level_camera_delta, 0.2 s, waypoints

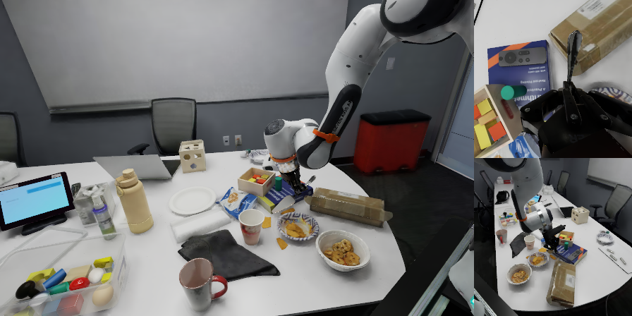R 208 535 790, 32 91 28, 39 14 -91, 7. Camera 630, -3 42 91, 100 7 0

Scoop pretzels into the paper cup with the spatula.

R498518503499500498494
